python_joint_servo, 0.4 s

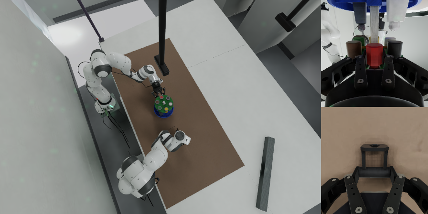R joints 23 6 -8 -139 -3 154 26, 507 -271 17, 14 1 -99, -12 -99 -3, 64. L joints 19 11 -30 -129 -87 97 -40, 485 96 211, -8 -100 -2, 100 -8 0, 35. Camera 273 -331 1453, 13 28 -95, 91 -42 0
right.servo_j([0.399, 0.109, -0.139, -2.434, -0.061, 2.689, 0.449])
right.gripper.move(0.064)
left.servo_j([0.328, 0.200, -0.520, -2.248, -1.511, 1.692, -0.703])
left.gripper.move(0.035)

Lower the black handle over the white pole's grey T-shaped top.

right.servo_j([0.387, -0.035, -0.139, -2.327, 0.082, 2.381, 0.404])
right.gripper.move(0.024)
left.gripper.move(0.000)
